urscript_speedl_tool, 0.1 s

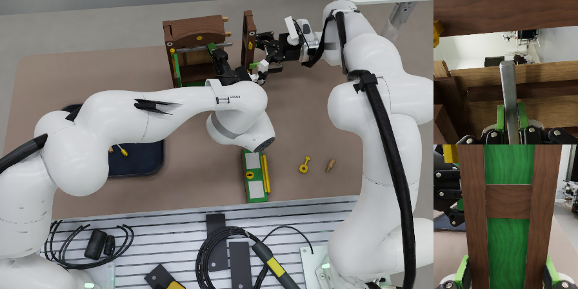R 80 1035 799, -99 0 -16, -16 -1 99, 73. L -25 966 770, -40 0 92, 0 100 0, 12. Camera 1156, -1 90 43, 100 1 0

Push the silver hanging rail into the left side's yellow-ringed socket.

speedl(in_tool([0.000, 0.003, 0.055, 0.00, -0.06, -0.01]), a=5) # right
rq_move(156) # right
speedl(in_tool([-0.022, -0.003, 0.005, 0.00, 0.00, 0.00]), a=5) # left
rq_move(254) # left
